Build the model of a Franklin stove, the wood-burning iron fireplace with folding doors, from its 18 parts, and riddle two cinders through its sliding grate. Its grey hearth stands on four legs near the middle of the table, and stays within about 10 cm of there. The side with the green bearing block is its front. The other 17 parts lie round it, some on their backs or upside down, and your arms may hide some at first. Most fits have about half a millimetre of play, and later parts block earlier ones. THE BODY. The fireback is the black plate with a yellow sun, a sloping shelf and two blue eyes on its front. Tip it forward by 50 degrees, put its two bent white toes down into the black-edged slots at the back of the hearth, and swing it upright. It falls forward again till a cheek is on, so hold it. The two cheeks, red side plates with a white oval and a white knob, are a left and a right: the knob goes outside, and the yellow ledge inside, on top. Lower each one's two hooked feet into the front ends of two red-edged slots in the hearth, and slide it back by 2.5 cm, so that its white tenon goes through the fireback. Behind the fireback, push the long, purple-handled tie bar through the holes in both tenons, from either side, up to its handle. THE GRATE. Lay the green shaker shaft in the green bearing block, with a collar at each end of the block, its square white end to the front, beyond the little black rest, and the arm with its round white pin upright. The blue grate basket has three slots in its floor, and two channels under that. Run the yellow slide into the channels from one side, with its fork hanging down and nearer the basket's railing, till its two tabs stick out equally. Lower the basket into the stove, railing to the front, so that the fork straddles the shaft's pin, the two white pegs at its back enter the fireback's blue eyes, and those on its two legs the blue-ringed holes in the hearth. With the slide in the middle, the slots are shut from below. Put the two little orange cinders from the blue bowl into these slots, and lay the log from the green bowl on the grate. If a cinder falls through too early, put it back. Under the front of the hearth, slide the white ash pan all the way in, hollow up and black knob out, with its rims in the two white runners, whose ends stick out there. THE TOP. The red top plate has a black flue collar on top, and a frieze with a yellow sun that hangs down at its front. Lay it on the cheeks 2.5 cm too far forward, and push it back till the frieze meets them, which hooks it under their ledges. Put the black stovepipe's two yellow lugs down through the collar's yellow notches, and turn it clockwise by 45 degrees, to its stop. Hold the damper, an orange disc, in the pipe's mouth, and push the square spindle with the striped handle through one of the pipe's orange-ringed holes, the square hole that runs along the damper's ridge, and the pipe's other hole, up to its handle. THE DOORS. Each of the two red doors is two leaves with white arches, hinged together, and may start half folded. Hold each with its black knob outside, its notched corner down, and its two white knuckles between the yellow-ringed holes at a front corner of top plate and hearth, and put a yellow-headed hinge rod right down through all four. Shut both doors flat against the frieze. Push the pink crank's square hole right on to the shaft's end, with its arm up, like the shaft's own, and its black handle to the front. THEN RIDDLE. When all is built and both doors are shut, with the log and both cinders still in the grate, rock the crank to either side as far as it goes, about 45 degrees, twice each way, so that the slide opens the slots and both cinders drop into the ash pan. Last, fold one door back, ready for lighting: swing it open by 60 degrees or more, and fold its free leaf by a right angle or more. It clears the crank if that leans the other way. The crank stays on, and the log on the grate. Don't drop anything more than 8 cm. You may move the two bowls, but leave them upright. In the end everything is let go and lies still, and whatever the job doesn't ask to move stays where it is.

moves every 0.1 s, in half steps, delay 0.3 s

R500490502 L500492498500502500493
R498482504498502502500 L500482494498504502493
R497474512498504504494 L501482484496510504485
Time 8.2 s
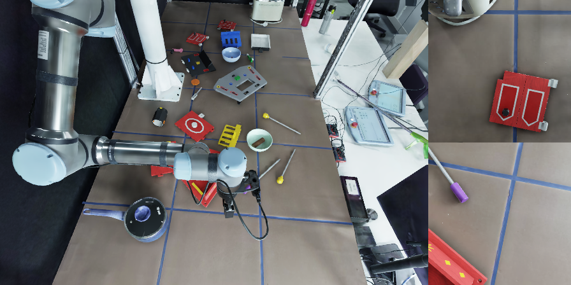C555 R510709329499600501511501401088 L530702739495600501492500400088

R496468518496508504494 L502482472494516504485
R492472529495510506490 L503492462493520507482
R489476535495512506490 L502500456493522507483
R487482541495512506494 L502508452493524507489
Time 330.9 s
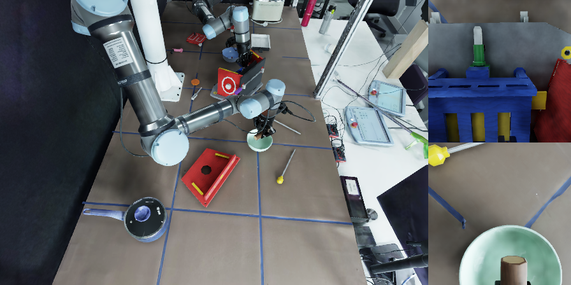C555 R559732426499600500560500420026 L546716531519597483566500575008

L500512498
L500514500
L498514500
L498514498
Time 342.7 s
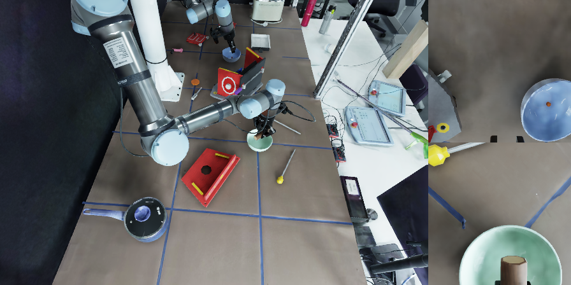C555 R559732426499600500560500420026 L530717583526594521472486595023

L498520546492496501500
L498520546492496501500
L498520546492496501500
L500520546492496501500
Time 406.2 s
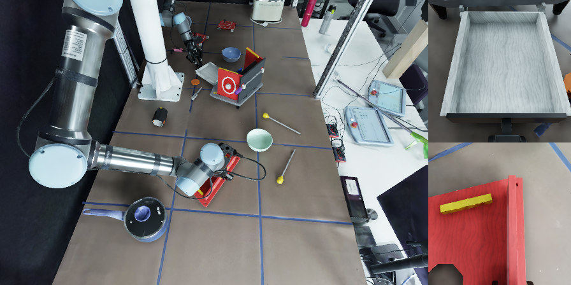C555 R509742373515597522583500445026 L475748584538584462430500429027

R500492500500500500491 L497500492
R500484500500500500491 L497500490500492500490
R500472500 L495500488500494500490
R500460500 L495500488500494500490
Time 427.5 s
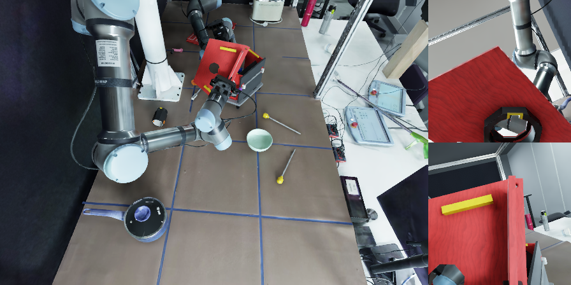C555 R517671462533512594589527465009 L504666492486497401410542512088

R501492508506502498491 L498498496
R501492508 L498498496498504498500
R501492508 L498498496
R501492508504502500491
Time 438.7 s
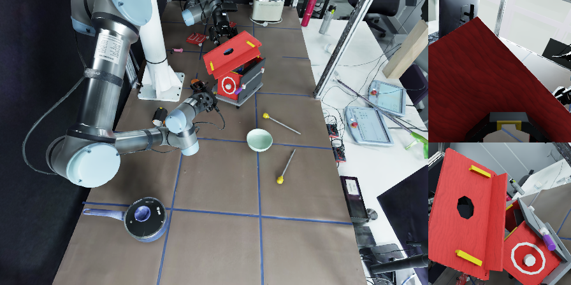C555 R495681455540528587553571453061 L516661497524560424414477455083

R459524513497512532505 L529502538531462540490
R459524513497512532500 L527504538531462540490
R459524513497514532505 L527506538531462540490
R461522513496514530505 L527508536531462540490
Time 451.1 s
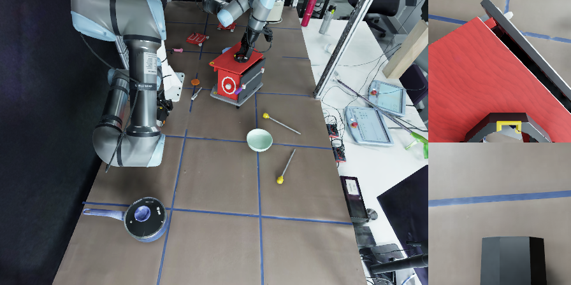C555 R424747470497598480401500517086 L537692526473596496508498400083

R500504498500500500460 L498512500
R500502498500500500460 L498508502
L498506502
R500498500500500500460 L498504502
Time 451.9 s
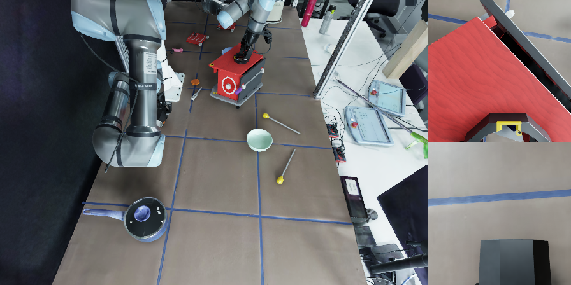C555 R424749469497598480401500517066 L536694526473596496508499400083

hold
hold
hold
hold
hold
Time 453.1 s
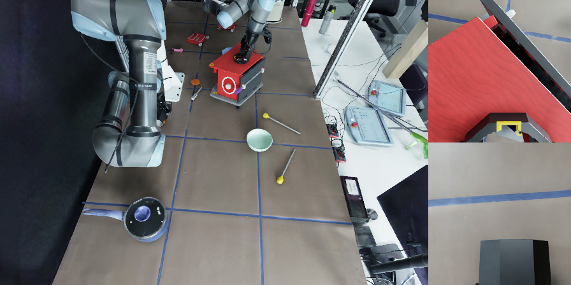C555 R424749469497598480401500517066 L536694526472596497508499400083

R500468498
R500470498
R498474498
R498476498
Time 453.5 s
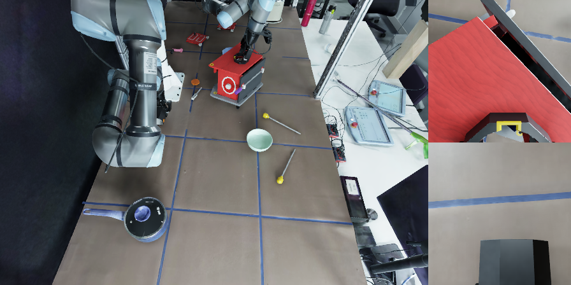C555 R424746469497598480401500517066 L536694526472596497508499400083

R498478498
R500480498
R500482498
R500484498
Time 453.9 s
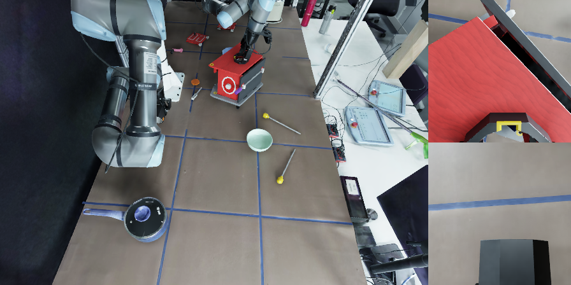C555 R424742469497598480401500517066 L536694526472596497508499400083

R500486498
R500486498
R500488498
R500490498
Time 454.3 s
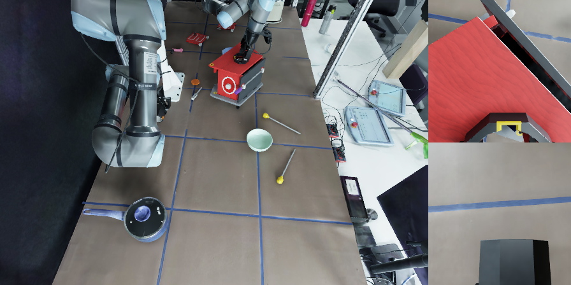C555 R424740469497598480401500517066 L536694526472596497508499400083

R500490498
R500492498
R500492498
R500492498
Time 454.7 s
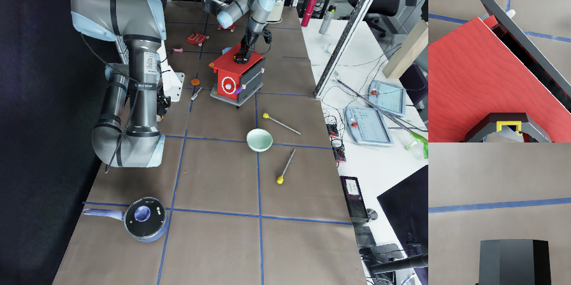C555 R424738469497598480401500517066 L536694526472596497508499400083

R500494498
R498494498
R498494498
R498492498
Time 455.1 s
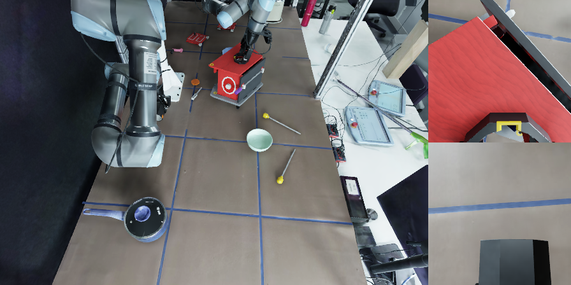C555 R424737469497598480401500517066 L536694526473596497508499400083

R500492498
R500492498
R500494500
R500496500
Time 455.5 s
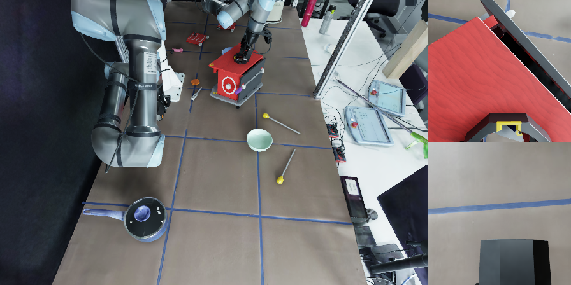C555 R424737469497598480401500517066 L536694526473596497508499400083

hold
hold
hold
L500500500500500500514
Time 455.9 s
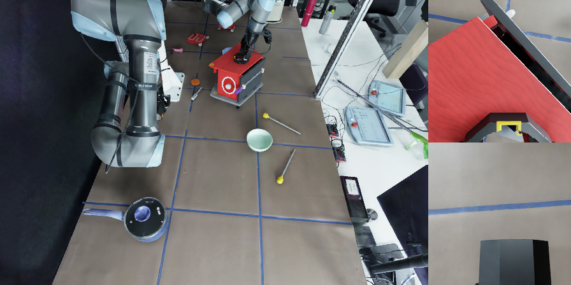C555 R424736469497598480401500517066 L536694526473596497508499400083

hold
hold
hold
hold
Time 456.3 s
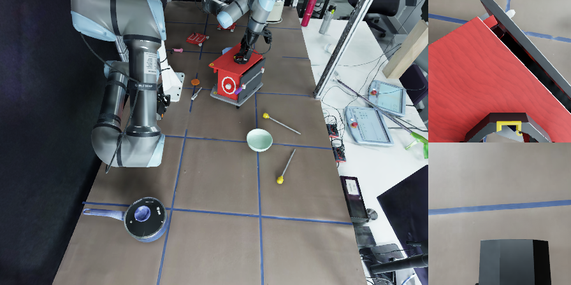C555 R424736469497598480401500517066 L536694526473596497508499400083

hold
hold
hold
hold
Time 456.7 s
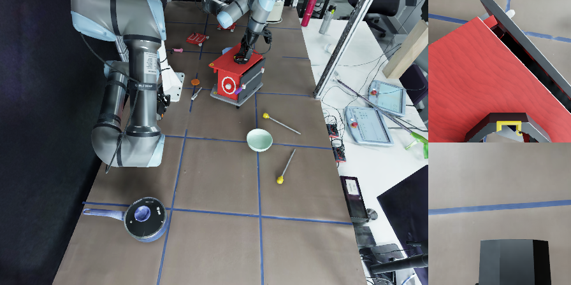C555 R424736469497598480401500517066 L536694526473596497508499400088

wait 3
L504500498
L506500496
L507500493
L511500491
L511496489
L513496489
L513496489
L515496489
L515496489
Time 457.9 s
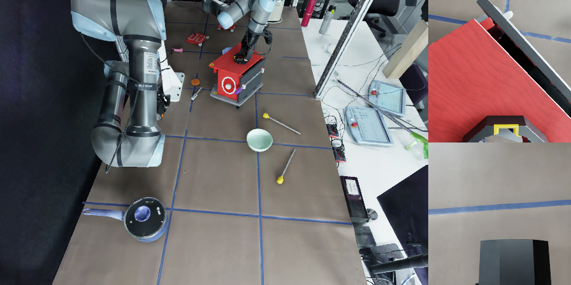C555 R424736469497598480401500517066 L537694526472596497508499400088

L515496489
L513496489
L513496491
L511496491
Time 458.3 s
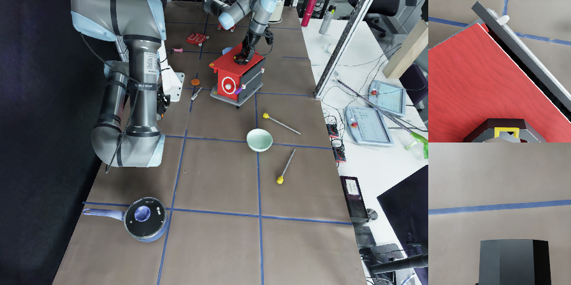C555 R424736469497598480401500517066 L538694525472596497508499400088

L511496491
L511496493
L511496493
L511496493
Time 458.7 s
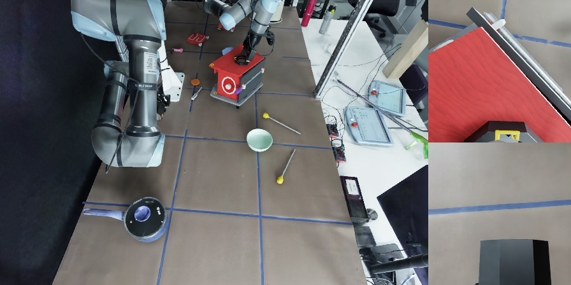C555 R424736469497598480401500517066 L539694524472596497508499400088

L509496493
L509496493
L509496493
L509496493
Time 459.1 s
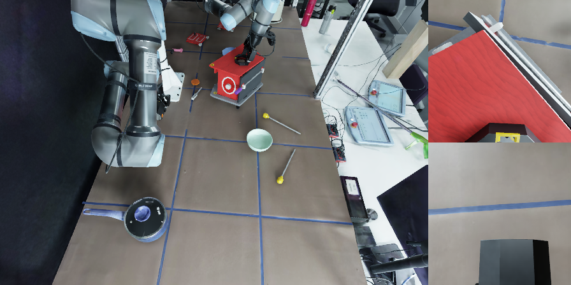C555 R424736469497598480401500517066 L540694523472596497508499400088

L509496493
L509496493
L509494493
L509494493
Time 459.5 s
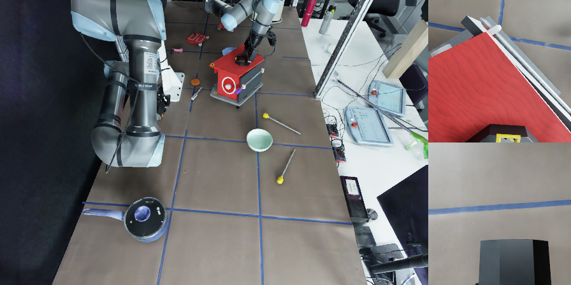C555 R424736469497598480401500517066 L541694522472596497508499400088

L507494493
L505496494
L506496496
L504496496
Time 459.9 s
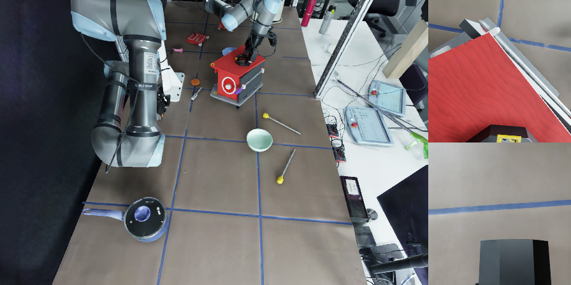C555 R424736469497598480401500517066 L542694522472596497508499400088

L504496496
L504496496
L504496496
L504496496
L504496496
L504494496
L504494496
L504494496
L504494496
L504494496
L502496502
L500496506
L491496507
L481498508
L471500508
L460502507
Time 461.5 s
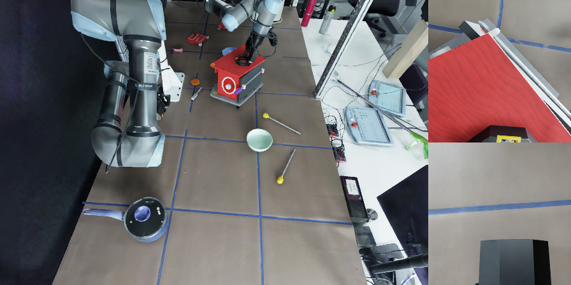C555 R424736469497598480401500517066 L542694522472596497508499400088

L454502506
L452502506
L450502506
L460502505
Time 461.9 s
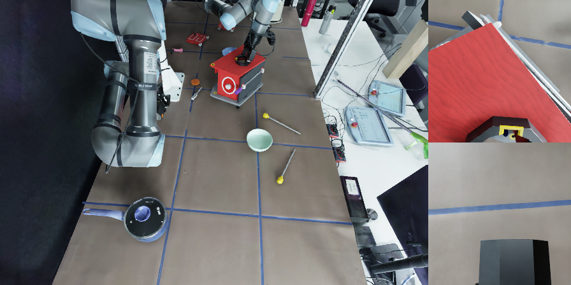C555 R424736469497598480401500517066 L539694523473596496508498400088

L464502497
L467502491
L469502485
L470502480
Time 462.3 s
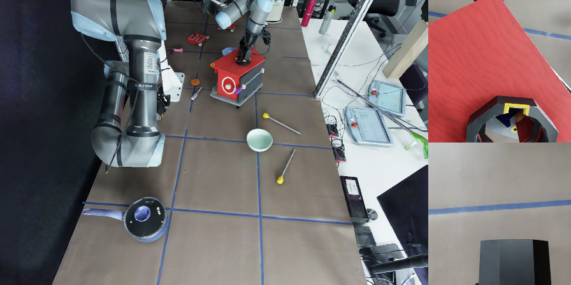C555 R424736469497598480401500517066 L534694523473596496508498400088

L476502482
L478500480
L480498478
L480498480
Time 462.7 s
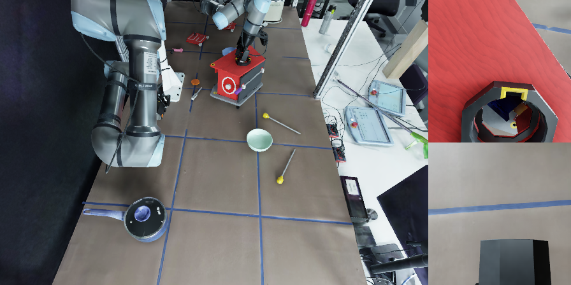C555 R424736469497598480401500517066 L530694522472596497508499400088

L485498483
L489498483
L491498483
L497498484
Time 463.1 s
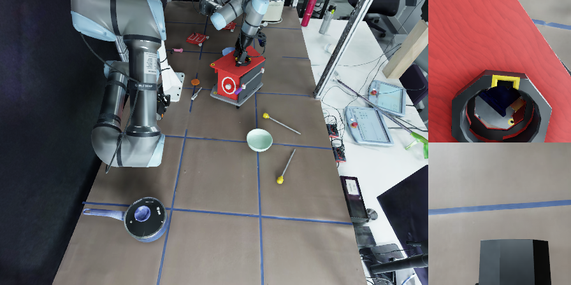C555 R424736469497598480401500517066 L528694520472596497508499400088

L501498486
L507498487500498500500
L509498489500496500500
L507498491
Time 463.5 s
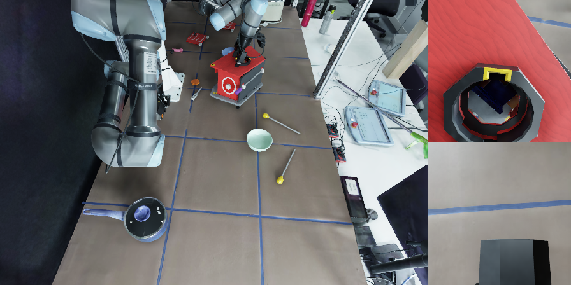C555 R424736469497598480401500517066 L527694518472596497508499400088

L509498491
L511498491500494500500
L511498493
L511496493
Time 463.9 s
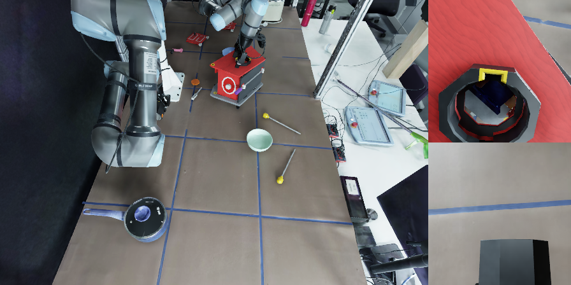C555 R424736469497598480401500517066 L527694517472596496509499400088

L511496493500494500500
L511496493
L510496495
L510496495498496498500
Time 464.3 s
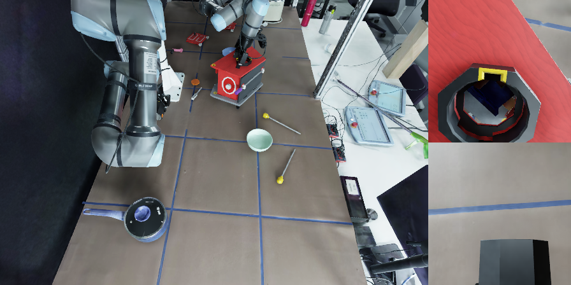C555 R424736469497598480401500517066 L528694516472596496511499401088

L510496495498496498500
L510496495498494498500
L510498495
L510498497
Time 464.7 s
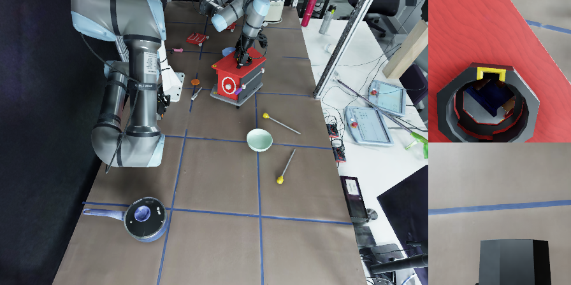C555 R424736469497598480401500517066 L529694516472596496513499401088

L510500497500496500500
L510500499
L510500499502496500500
L508498497
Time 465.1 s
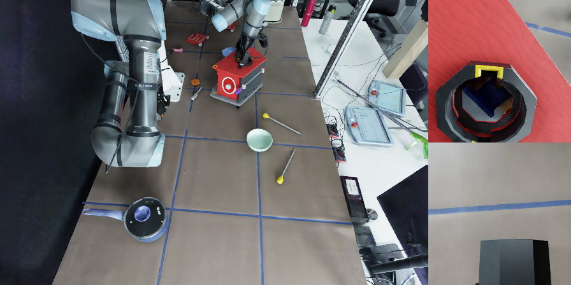C555 R424736469497598480401500517066 L530694515473596494514498401088

L508498497
L506498498
L506498500
L504498500
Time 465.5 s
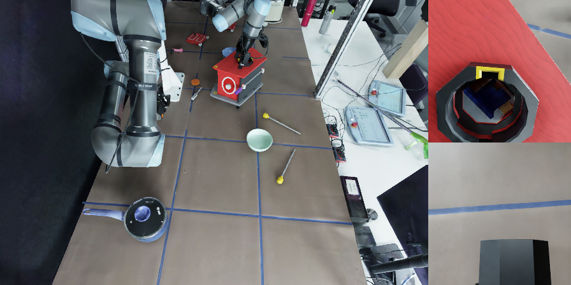C555 R424736469497598480401500517066 L530694515473596494516499401088

hold
hold
hold
R502490502506492501490 L498490502
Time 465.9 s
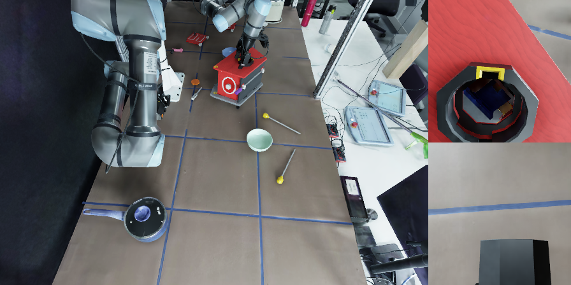C555 R424736469497598480401500517066 L531694515473596495517499401088

R504482502510482505490 L495484506
R510472505517472507490 L495472506
R517466511521464506490 L492462505
R515472509516470505490 L492468503
R519472510516466505490 L494464500
R523470512516464503490 L496460500
R527470514518460501490 L494456499
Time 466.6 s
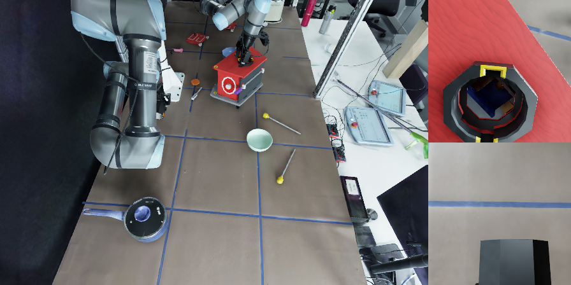C555 R425733470496599485400497507066 L531691516473596495517499401088

R531468515520456500490 L494454499496500500500
R536468517520454498490 L484458495494498502500
R538468517520452496490 L473464490494496502500
R538468519520450494490 L463472487492494503500
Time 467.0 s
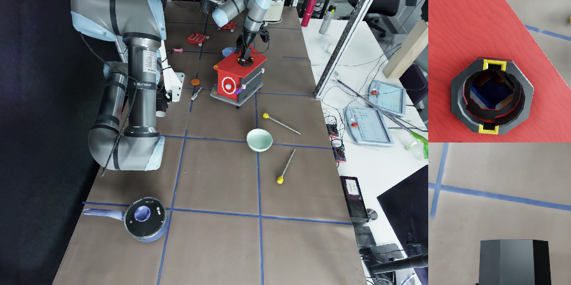C555 R428730471497600492400496492066 L530687516473596495517499401088

R538468519521450492490 L457480486492494503500
R538470519521450492490 L453488486494494504500
R540470519521450490490 L447494486494496504500
R540470517521450490490 L447496484495496506500
